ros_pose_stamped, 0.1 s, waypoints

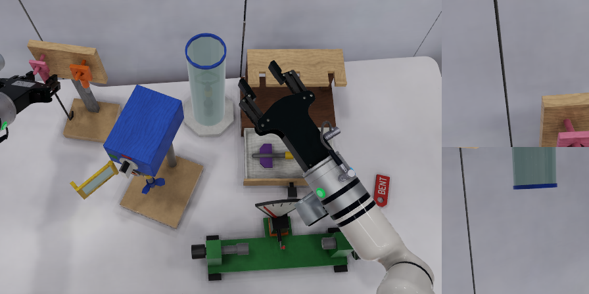R 466 -54 351, 87 47 17, -48 88 0, 44. L 594 306 198, 74 -20 -64, -26 -97 0, 34. Camera 133 33 914, 39 -4 -92, -9 -100 0
right_pose: {position: {x: 0.4660, y: -0.0536, z: 0.3510}, orientation: {x: -0.158, y: 0.624, z: 0.189, w: 0.742}}
right_gripper: {position: 0.0436}
left_pose: {position: {x: 0.5940, y: 0.3057, z: 0.1975}, orientation: {x: 0.899, y: -0.118, z: 0.419, w: 0.054}}
left_gripper: {position: 0.0344}

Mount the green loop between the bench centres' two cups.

right_pose: {position: {x: 0.4666, y: -0.0544, z: 0.3509}, orientation: {x: -0.160, y: 0.623, z: 0.186, w: 0.742}}
right_gripper: {position: 0.0447}
left_pose: {position: {x: 0.5995, y: 0.3019, z: 0.1920}, orientation: {x: 0.899, y: -0.116, z: 0.418, w: 0.050}}
left_gripper: {position: 0.0350}
